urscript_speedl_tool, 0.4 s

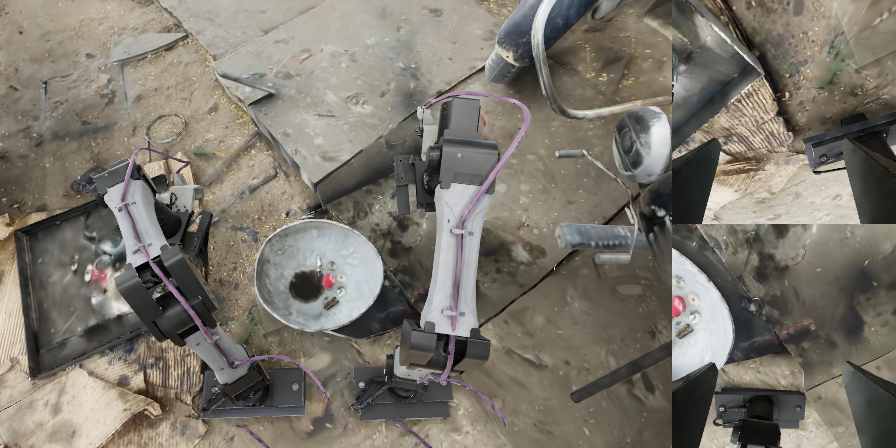R 156 657 389, -2 90 43, 100 0 5, 87. L -344 808 355, 20 98 3, 97 -20 -17, 86. Camera 954, -2 88 48, 100 2 0

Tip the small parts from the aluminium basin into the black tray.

speedl(in_tool([0.000, 0.000, 0.000, 0.00, 0.00, 0.00]), a=5) # right
rq_move(0) # right
speedl(in_tool([0.000, 0.139, 0.026, -0.17, -0.06, -0.25]), a=5) # left
rq_move(0) # left
